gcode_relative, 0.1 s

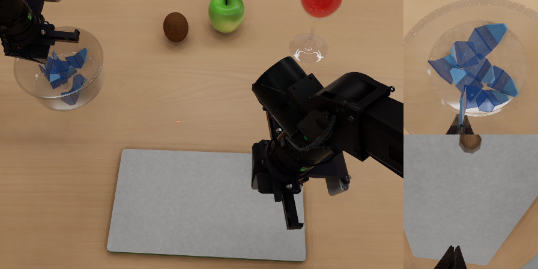R 261 -49 95, 1 33 -94, -99 -11 -5, 0. L 499 318 91, 16 1 -99, -10 -100 -2, 1. Camera 3 2 722, 48 4 -88, 2 -100 -4

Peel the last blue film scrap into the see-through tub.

T2 G91 G1 X0.0 Y0.0 Z0.0 A0.0 B0.0 C0.0 S0.0
